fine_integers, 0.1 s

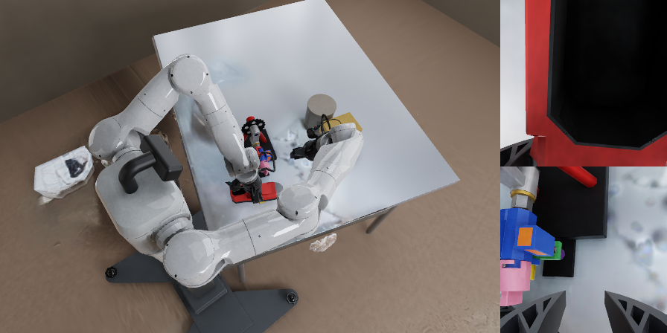R 517 -29 161, -21 53 -82, 89 -24 -38, 29. L 341 -20 54, 19 -9 -98, 39 92 -1, 65. Camera -6 -449 1199, 30 41 -86, 81 -59 0
51708,-2870,16103,-20899,-14504,-1816,2899,34057,-2029,5443,5760,28749,-820,6526

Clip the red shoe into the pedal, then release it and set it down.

51716,-2877,16105,-20895,-14493,-1812,2984,34036,-2036,4959,5794,28737,-808,2364
